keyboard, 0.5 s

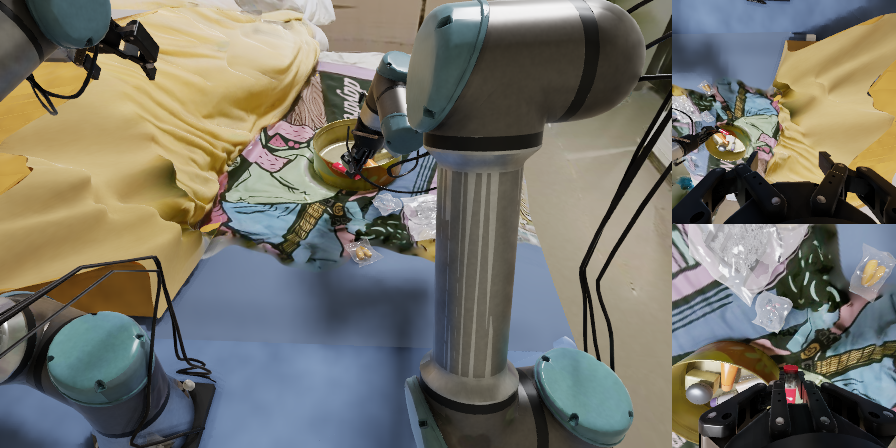R 43 646 894, -25 94 23, -68 -1 -73, 21. L -338 312 692, 5 88 48, -100 2 7, 88. Camera 735, 0 68 73, 100 0 0

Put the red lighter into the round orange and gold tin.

R> d8 r43 w53 q18 x20
